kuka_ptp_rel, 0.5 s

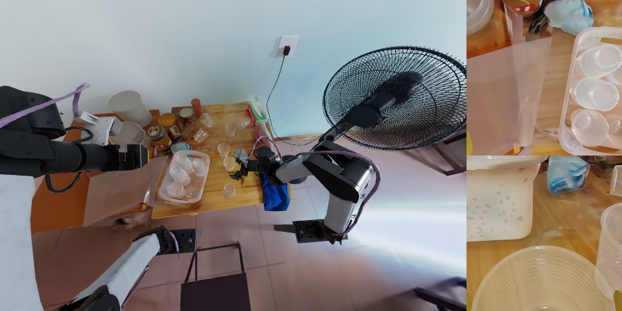R joints 38 122 44 58 -35 -12, 306 51 51, 25 92 -29, 97 -26 0, 82. L joints 18 68 84 -80 9 17, 238 363 288, 46 -1 -89, -1 -100 1, 94. Camera 46 73 638, 46 -6 -89, -6 -100 3

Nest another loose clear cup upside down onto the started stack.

R: PTP_REL {A1 0.10, A2 0.27, A3 0.30, A4 -0.30, A5 0.10, A6 -0.09}
R: GRIP(68.0)
L: GRIP(93.9)
